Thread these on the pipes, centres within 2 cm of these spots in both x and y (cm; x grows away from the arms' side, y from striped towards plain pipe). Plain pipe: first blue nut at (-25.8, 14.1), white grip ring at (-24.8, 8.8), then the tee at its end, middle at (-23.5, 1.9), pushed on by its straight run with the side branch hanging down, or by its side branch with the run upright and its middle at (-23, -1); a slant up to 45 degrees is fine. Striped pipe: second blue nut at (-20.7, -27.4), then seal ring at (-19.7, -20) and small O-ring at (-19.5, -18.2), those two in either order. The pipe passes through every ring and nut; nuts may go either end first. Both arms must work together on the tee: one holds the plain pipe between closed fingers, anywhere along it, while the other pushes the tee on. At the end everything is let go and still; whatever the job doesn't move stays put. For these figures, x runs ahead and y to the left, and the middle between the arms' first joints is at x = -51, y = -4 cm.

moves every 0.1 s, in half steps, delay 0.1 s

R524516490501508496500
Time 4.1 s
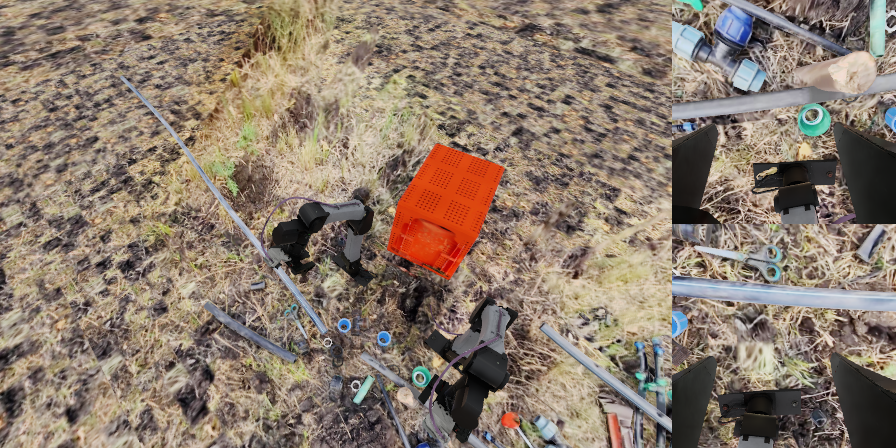C554 R464760385463587467431498572087 L575762272465588468431498572087

R545534481501516493500
R544528482500516494500
R548522483500524497500
R552526482499528499500
R560534478500530497500
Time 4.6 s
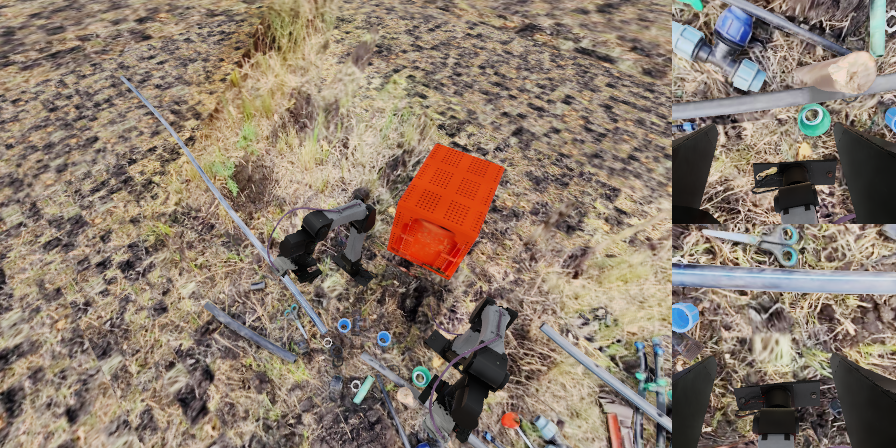C554 R474768381467590472435500576087 L575762272465588468431498572087

R561538479500534494500
R560538478499536496500
R558540476499536496500
R558538476499536496494
R558538474497538497494
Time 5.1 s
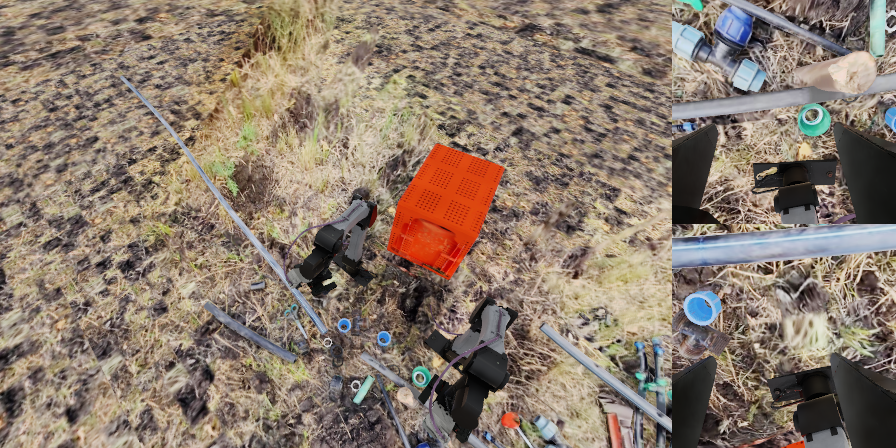C554 R489778376470594481447500585085 L575762272465588468431498572087

R558538474496538496500
R536522482494530500500
R536522482494530500500
R543530478496530499500
R557542475499530496500
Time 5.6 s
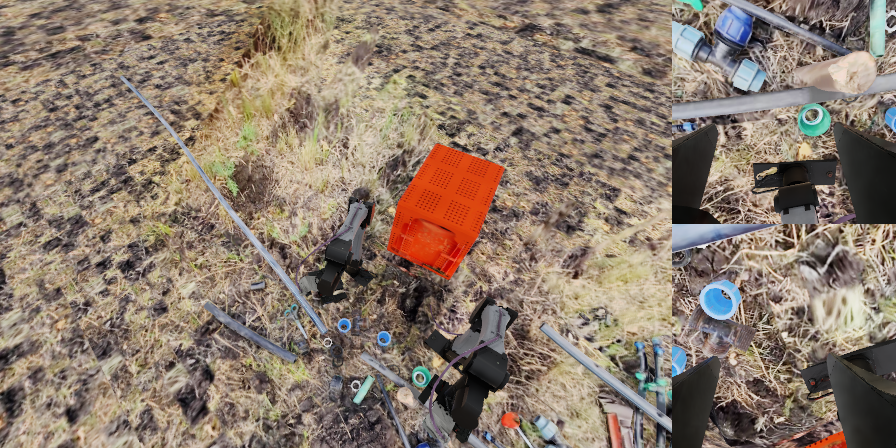C554 R500786371472595487460500592082 L575762272465588468431498572087

R537528481499526499500
R536532479499528499491
R543538478499528499491
R557550475501528496495
R538534479500524497500
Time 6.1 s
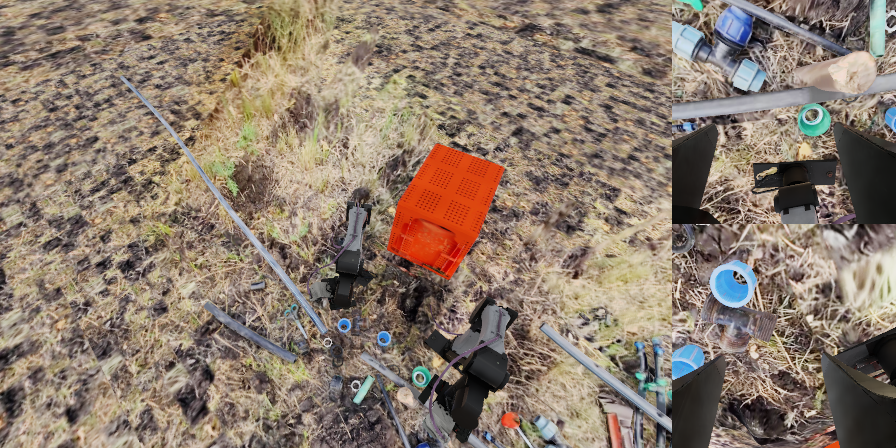C554 R512795368474596493472500596073 L575762272465588468431498572087

R540532478500526497500
R548536475500526497500
R562548472501528496500
R543534481500524497500
R545532478499526496495
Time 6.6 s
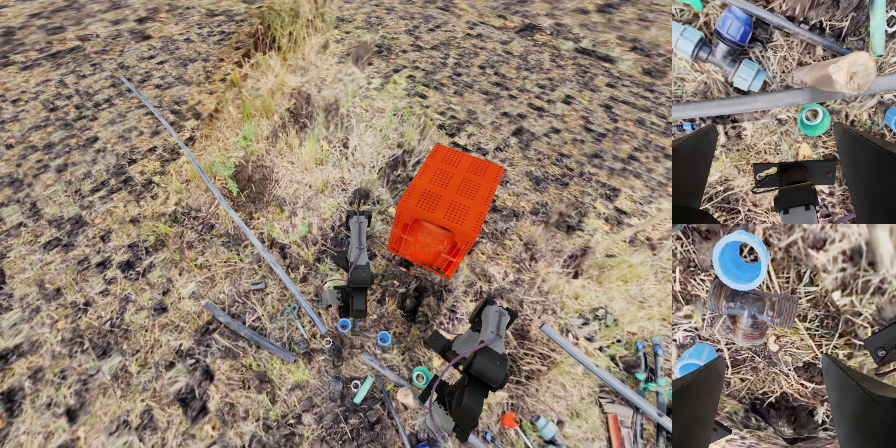C554 R522803364476597499484497599073 L575762272465588468431498572087

R555534474499526493495
R565542472500526492500
R551532481501522493500
R540530486500520494500
R533530488500518494500
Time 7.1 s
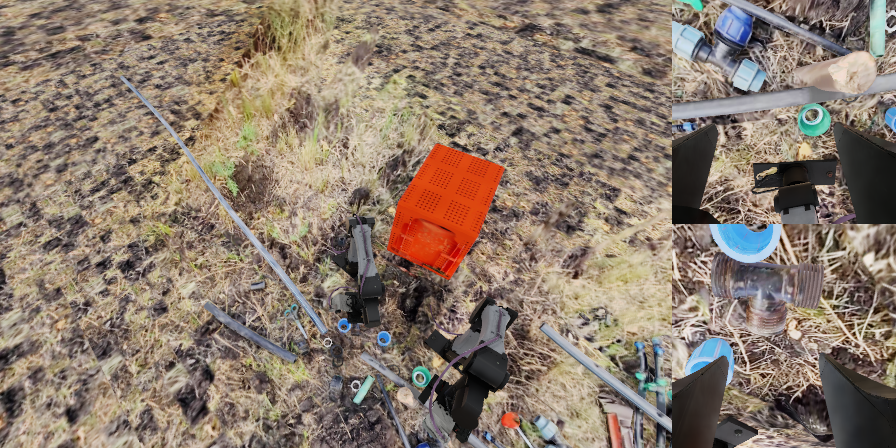C554 R531809360479598502496497600069 L575762272465588468431498572087

R530532490500514494500
R527530493501512496500
R523524495501510496500
R518520496500508497500
R517518494500506497500
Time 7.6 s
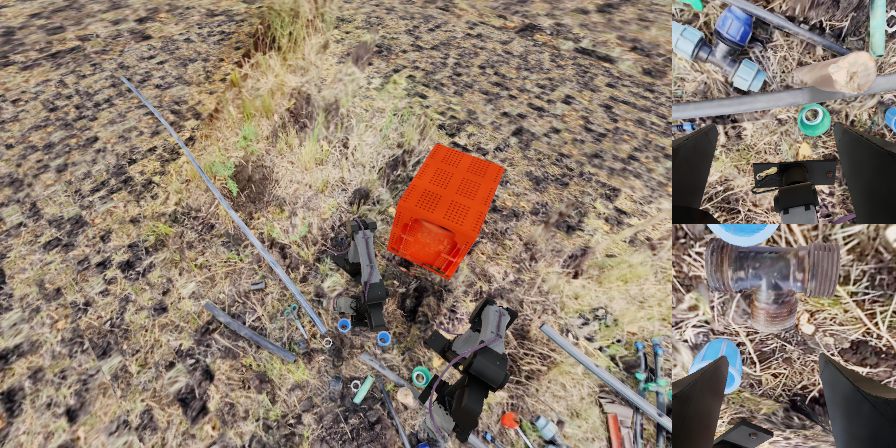C554 R535814358481598504503497600069 L575762272465588468431498572087

R517516497
R517518497503504497500
R517516497
R511512497
R510508499
